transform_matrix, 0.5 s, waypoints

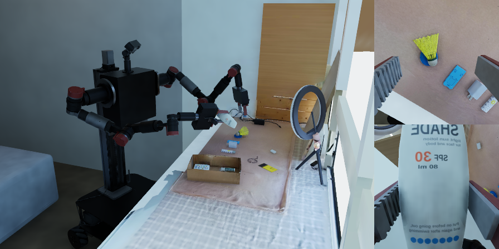R 675 77 299, 42 89 -15, -41 5 -91, 53. L 540 524 187, 12 17 -98, 81 -58 0, 70. Base. Head 28 46. Camera 1530 -1297 843, -59 73 -34, 78 62 0
right matrix: 0.806 -0.414 0.422 0.675 -0.445 0.047 0.894 0.077 -0.390 -0.909 -0.147 0.299; gripper: 0.053
left matrix: 0.568 0.815 0.117 0.540 0.797 -0.580 0.171 0.524 0.207 -0.004 -0.978 0.187; gripper: 0.070
base: 0.000 0.000 0.000
head: 0.489 0.801

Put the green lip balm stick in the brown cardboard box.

right matrix: 0.807 -0.413 0.423 0.675 -0.444 0.048 0.895 0.077 -0.390 -0.909 -0.145 0.299; gripper: 0.012
left matrix: 0.567 0.815 0.118 0.540 0.797 -0.579 0.171 0.525 0.208 -0.003 -0.978 0.187
base: 0.003 0.021 0.049
head: 0.488 0.801
